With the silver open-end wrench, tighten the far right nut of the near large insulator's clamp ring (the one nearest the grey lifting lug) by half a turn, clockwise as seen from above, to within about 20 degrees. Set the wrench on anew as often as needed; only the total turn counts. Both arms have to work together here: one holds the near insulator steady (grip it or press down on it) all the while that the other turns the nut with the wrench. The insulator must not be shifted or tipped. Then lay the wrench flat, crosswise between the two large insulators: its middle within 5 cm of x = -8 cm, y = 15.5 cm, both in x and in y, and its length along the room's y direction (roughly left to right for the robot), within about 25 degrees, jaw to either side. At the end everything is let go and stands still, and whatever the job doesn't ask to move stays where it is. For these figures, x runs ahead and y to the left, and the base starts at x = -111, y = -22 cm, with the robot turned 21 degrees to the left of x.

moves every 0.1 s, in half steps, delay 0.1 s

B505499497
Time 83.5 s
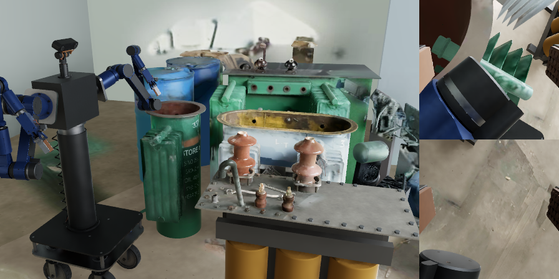C520 R340658632555582484519469407076 L423659878552584483520469407076 E500528

B510498495
B515497494
B518497493
B518496493
B518496493
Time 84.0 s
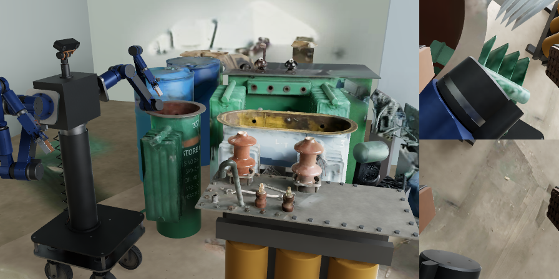C520 R341658630555582484519469407076 L427659875552584482519469407076 E500528

B518496493
B519496492
B519496492
B519496492
B519496493
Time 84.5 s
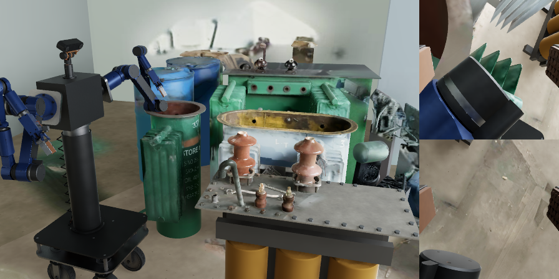C520 R344658627555582483517469406076 L434659871552584482517469407076 E500528

B518496493
B518496493
B518496493
B519496492
B519496492
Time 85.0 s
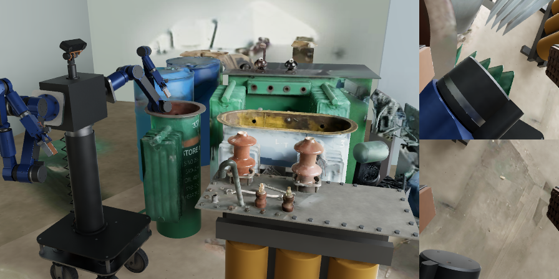C520 R347658623554582482515469406076 L441659865551584481515469406076 E500528

B519496492
B519496492
B518496493
B518496493
B518497493
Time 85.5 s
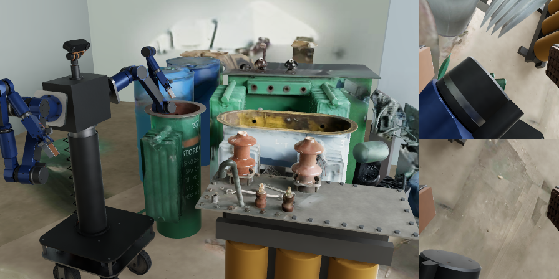C520 R349658620554582481513469406076 L448659860551584480514469406076 E500528

B519497493
B519496492
B519496492
B519496492
B519496493
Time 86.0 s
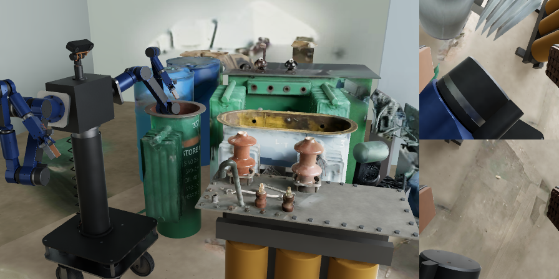C520 R352658616554582480512469406076 L455659855550584479512469406076 E500528

B519496493
B519496492
B518496492
B518496493
B518496493
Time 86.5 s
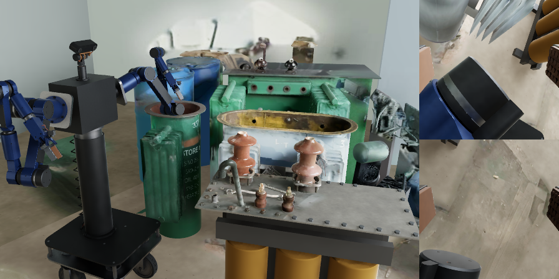C520 R354658613553582479510469405076 L462659849550584478510469406076 E500528

B519496493
B519496493
B519496492
B519496492
B519496492
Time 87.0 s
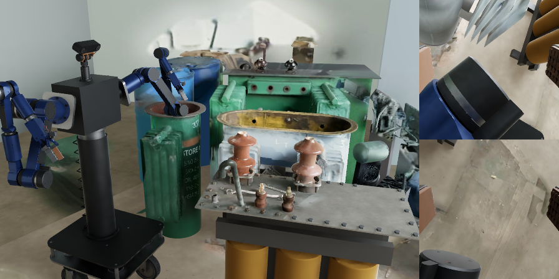C520 R356658609553582478508469405076 L468659844550584477509469405076 E500528

B519496492
B519496493
B518496493
B518496493
B518497493
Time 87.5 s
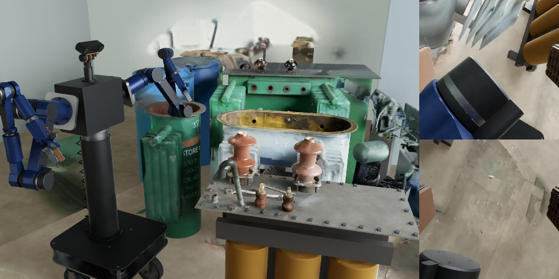C520 R359658605552582477507469405076 L475659838549584476507469405076 E500528

B519497492
B519497492
B519496492
B519496492
B519496493
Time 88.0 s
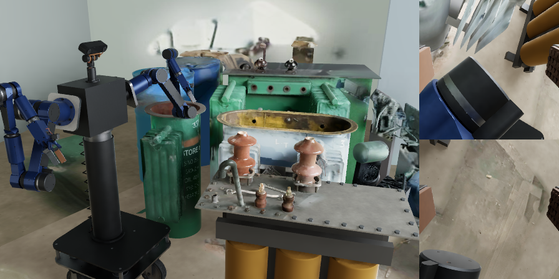C520 R361658602552582476505469405076 L482659832549584475505469405076 E500528

B519496493
B519496493
B518496493
B518496492
B518496492
